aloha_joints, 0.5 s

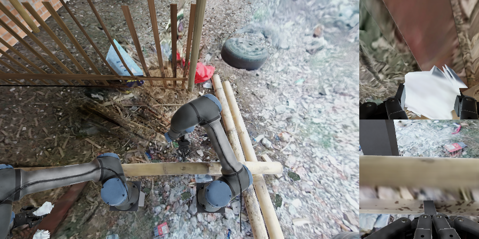R joints -58 -148 -107 -72 115 195, 279 -101 175, -87 -3 -50, -4 100 0, 0. L joints 27 -138 -96 -60 82 -21, -92 802 235, 32 -28 -91, 66 75 -1, 58. Camera -81 -46 1445, 50 -1 -87, 2 -100 2
[0.479, -2.412, -1.672, -1.039, 1.424, -0.358, 0.66, -1.018, -2.588, -1.863, -1.252, 2.009, 3.401, 0.00]

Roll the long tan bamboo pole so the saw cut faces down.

[0.479, -2.412, -1.672, -1.039, 1.424, -0.358, 0.19, -1.033, -2.664, -1.784, -1.251, 1.994, 3.394, 0.00]
